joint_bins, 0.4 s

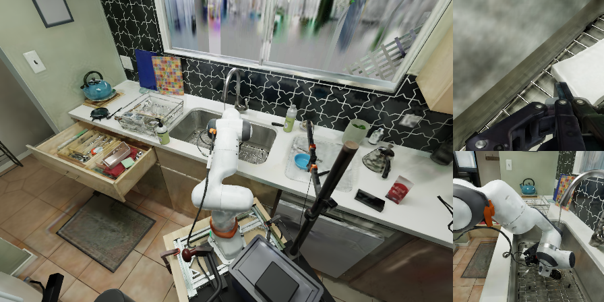R joints -32 55 0 -88 52 104 34, 587 -150 84, 12 82 -56, 99 -14 0, 0. Camera -439 200 1169, 65 -32 -69, -44 -90 1

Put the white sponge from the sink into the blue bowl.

131 141 129 141 130 130 130 0
